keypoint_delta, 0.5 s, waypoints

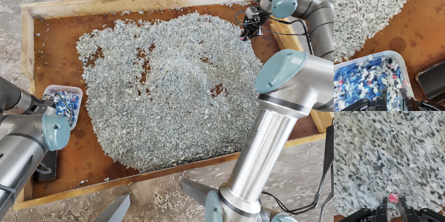R 472 707 652, -7 100 -6, -30 3 95, 23. L -370 655 169, 0 100 0, -33 0 -95, 23. Camera 730, 8 95 31, 100 -9 0

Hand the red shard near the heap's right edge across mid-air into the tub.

R500502501493501520507499477 L500500500499500496501499504
